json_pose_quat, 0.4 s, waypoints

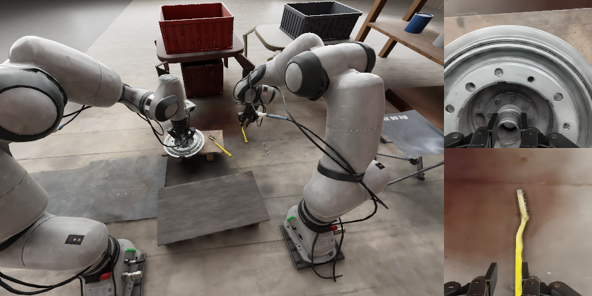R 599 -281 65, 0 21 -98, -2 -98 -21, 30. L 464 87 141, 0 0 -100, -18 -98 0, 28. Camera -159 3 821, 62 -11 -78, -18 -98 0
{"right": {"position": [0.599, -0.281, 0.065], "rotation": [0.103, -0.995, 0.011, 0.001], "gripper": 0.030}, "left": {"position": [0.464, 0.087, 0.141], "rotation": [0.002, -0.996, 0.091, -0.001], "gripper": 0.028}}

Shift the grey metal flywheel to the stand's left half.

{"left": {"position": [0.464, 0.087, 0.148], "rotation": [0.001, -0.996, 0.091, -0.001], "gripper": 0.000}}
